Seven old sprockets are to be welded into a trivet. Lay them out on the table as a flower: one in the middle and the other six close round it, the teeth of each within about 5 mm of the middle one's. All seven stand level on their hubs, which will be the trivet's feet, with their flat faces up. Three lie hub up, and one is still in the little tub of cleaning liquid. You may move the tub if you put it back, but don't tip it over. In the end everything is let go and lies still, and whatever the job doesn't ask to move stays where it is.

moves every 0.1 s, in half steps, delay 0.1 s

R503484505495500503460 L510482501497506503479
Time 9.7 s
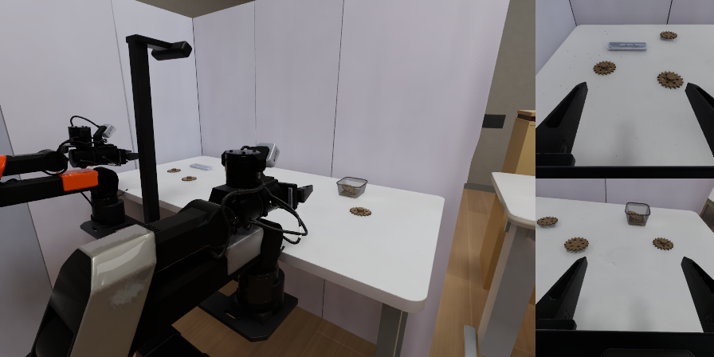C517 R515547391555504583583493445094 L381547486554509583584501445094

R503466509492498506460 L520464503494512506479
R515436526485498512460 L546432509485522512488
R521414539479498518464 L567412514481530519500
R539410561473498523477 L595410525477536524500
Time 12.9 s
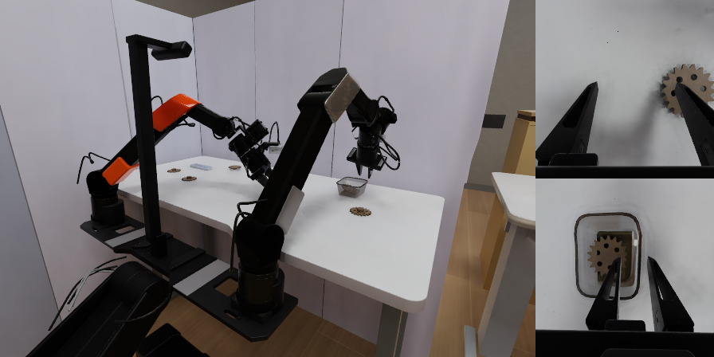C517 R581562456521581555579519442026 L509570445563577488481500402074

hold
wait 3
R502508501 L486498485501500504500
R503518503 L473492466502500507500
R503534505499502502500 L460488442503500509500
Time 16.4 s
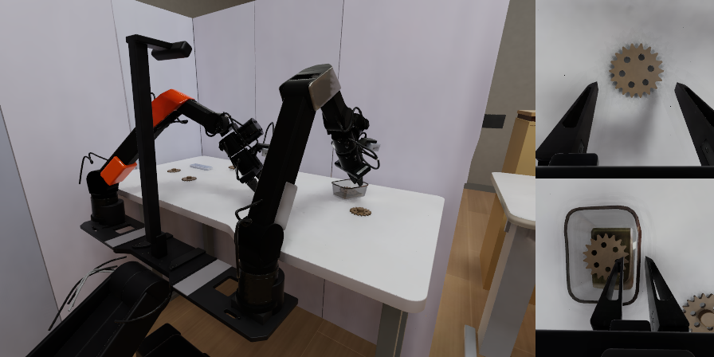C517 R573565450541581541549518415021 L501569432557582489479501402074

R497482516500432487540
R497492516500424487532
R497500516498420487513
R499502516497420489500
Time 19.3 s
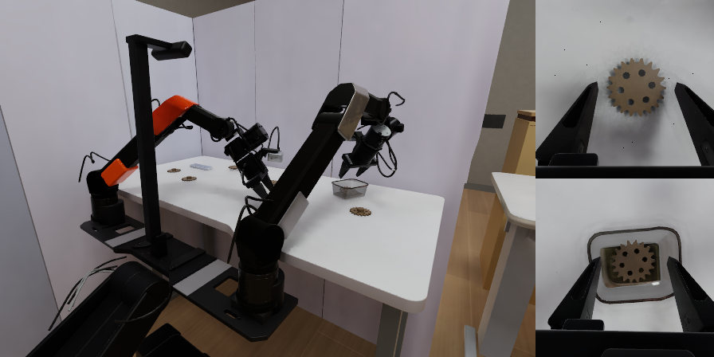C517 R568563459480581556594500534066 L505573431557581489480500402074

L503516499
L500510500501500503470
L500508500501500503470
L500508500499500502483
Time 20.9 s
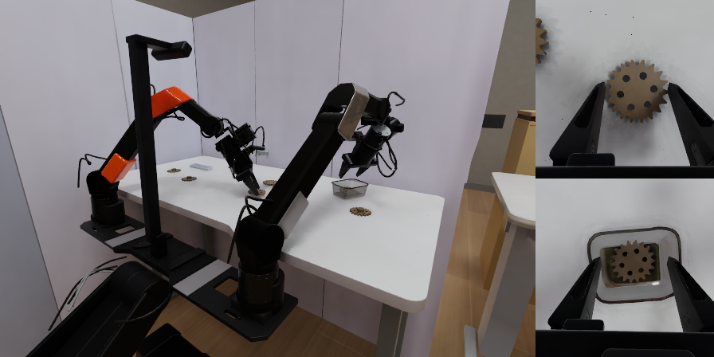C517 R568563459480581556594499534066 L491574459553585503504501400060

L456478625502468494490
L475494587502478494490
L490508554501488496490
L506512525
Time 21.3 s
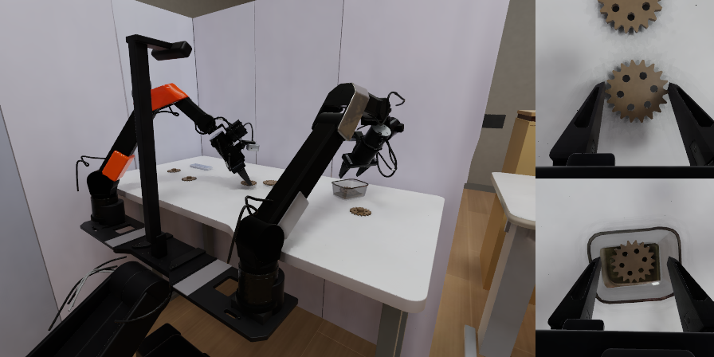C517 R568563459480581556594499534066 L484574480553584514522502403060

L515512511
L515510507
L513504506
L507502504
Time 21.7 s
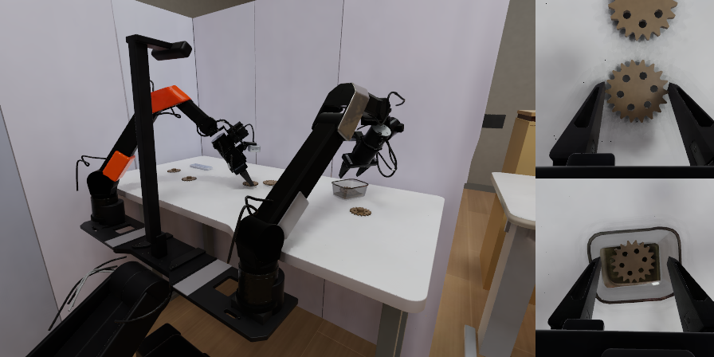C517 R568563459480581556594499534066 L486575481553583514523502403060

L503504505
L501502504
hold
L499502504
hold
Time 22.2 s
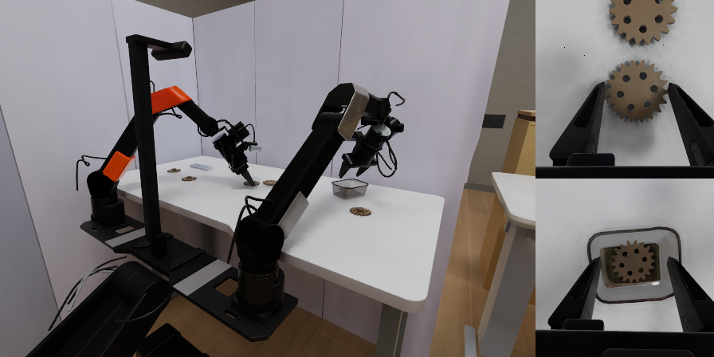C517 R568563459480581556594499534066 L487575482554583515523502403060

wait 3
R502508501496500499500 L502500501
R503516499495500496500 L504500499
R502534501491498497500 L508502501
R500548500487498500500 L513502500
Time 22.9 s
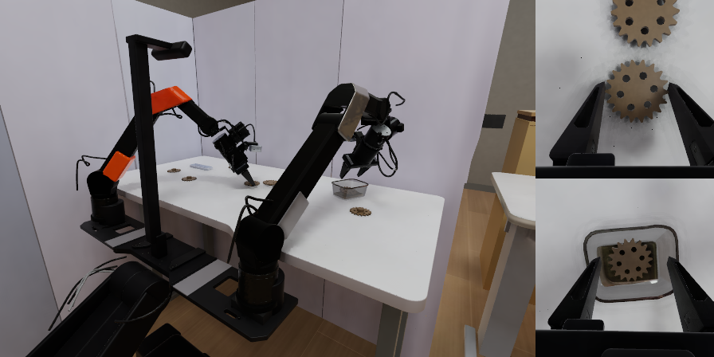C517 R570565459482582554594498534066 L488575482554583515523502403060

R496554501488498504500 L513502500
R496550501489500507500 L510502501
R496538501492500506500 L504502499499500502514
R495530503494500504500 L503502499499500502507
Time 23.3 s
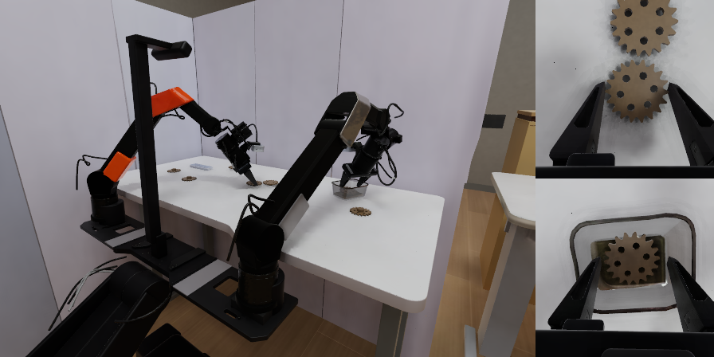C517 R569574458479585548594503535066 L489575482553583515523502403062

R495518503 L501500498
R496512501 L501492498
R497506501498500499478 L496478499
R497504501497500501478 L494466498
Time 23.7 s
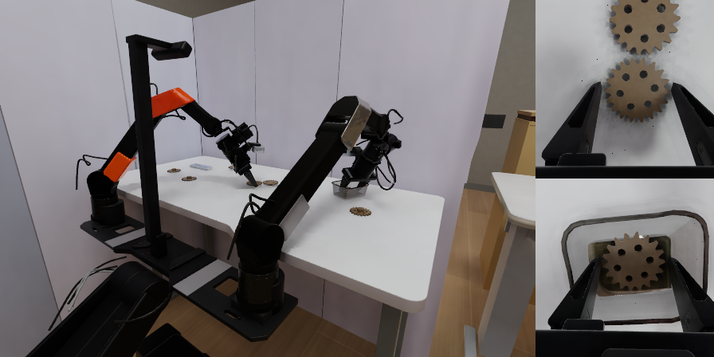C517 R569576458479586547594504535060 L489576482551585514523502403067

R497502501499500502485 L471456505499494497500
R497502503500500500485 L450446511499490496500
R497500501500500500485 L408454524498484499464
R496498501 L379460533497478501464
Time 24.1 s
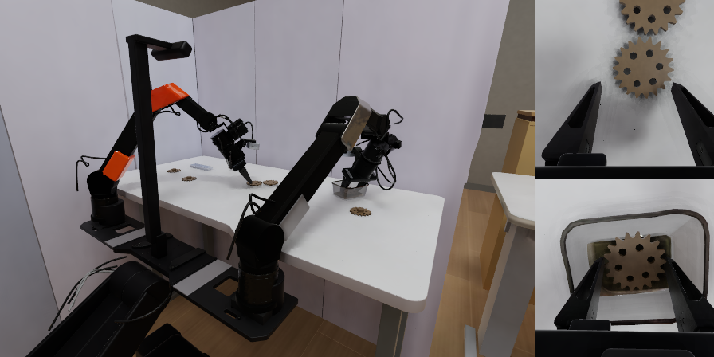C517 R569576459479586547594504534060 L479572483549586515527501404053

R497486501503500499490 L357464543497472501478
R497474501503500497490 L352460545498472499495
R500452500508500494490 L350462545500472500500
R500438500511500491490 L352464545498470499500
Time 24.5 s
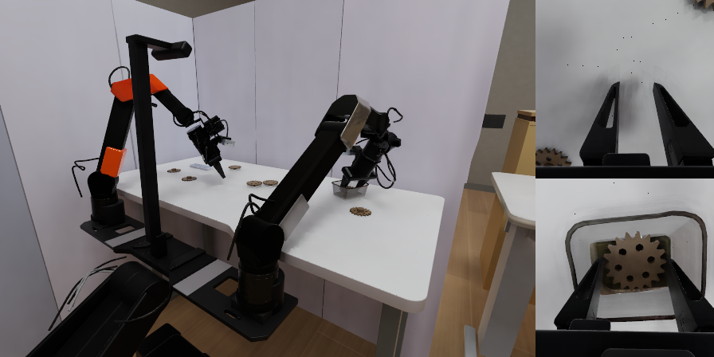C517 R569573458480585548594503535060 L451570491540589520543501410031

R494436498509500491490 L353468543498470499500
R488444498506502494490 L353470543498470499500
R464472501501506498490 L380478538500476500500
R440490503496508499490 L404486533501480498500
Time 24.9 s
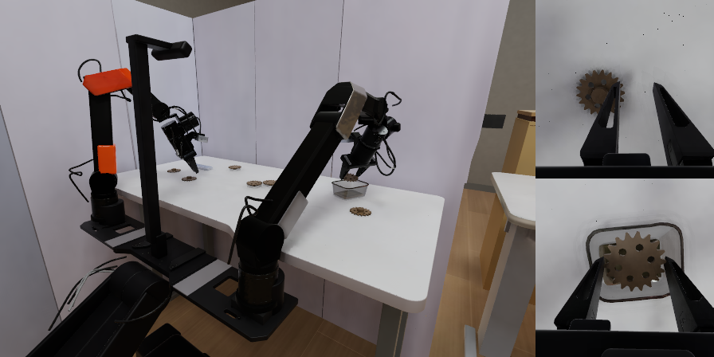C517 R567563459485584552595497532060 L424568499533591525559501419031

R401504507492508499490 L446496522501488496500
R379510508490512499490 L475502513503492499500
R355514511489514501490 L496500505
R347516510487514500490
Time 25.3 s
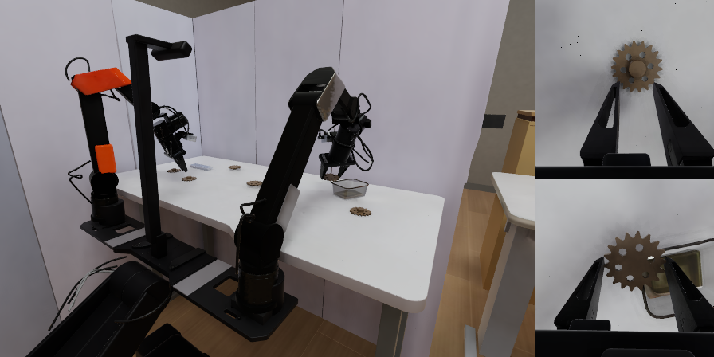C517 R546565461491588547598499520060 L417569502531591526563500422031

R343518511487512500490
R342518512487514500490 L502496501
R346518512487512500490 L502496501
R350518513487510500490
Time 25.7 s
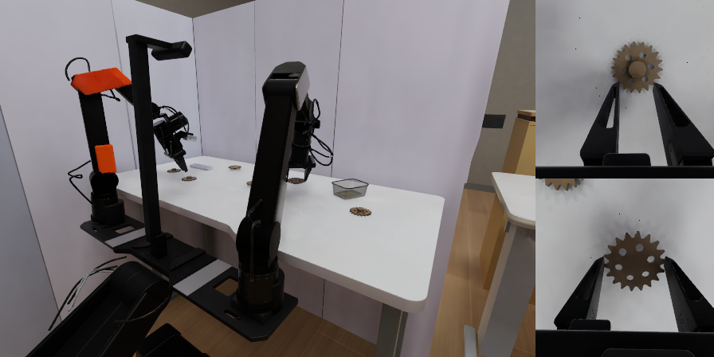C517 R517569463497592539600500507059 L417569502532591526563500422031

R384522514492508499490
R411528513494504500490
R458530513
R482528515
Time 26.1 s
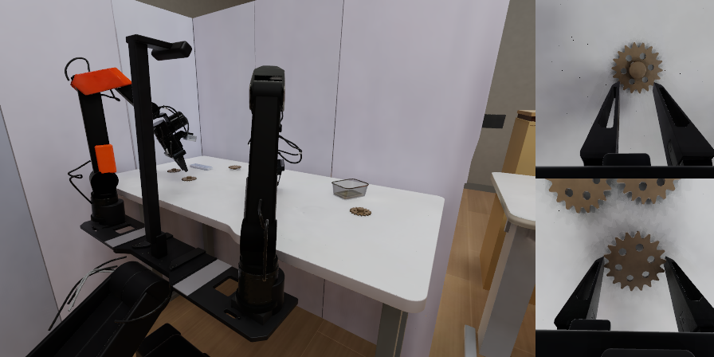C517 R500573465499594534600501502059 L417568502532591527563501422031

R495518515
R499510515
R501502511
R499498508
